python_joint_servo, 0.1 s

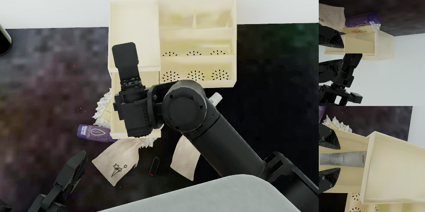R joints -30 -1 41 -90 -81 58 -76, 461 67 91, 47 8 -88, 19 -98 1, 40. L joints 43 33 -5 -108 104 11 -35, 300 185 117, 87 -49 -1, 1 0 100, 23. Camera 147 8 883, 34 -1 -94, -2 -100 0
right.servo_j([-0.532, -0.016, 0.714, -1.569, -1.417, 1.020, -1.331])
right.gripper.move(0.040)
left.servo_j([0.755, 0.575, -0.090, -1.877, 1.818, 0.190, -0.616])
left.gripper.move(0.023)

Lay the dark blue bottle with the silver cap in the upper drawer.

right.servo_j([-0.529, -0.014, 0.718, -1.568, -1.415, 1.019, -1.336])
right.gripper.move(0.048)
left.gripper.move(0.024)
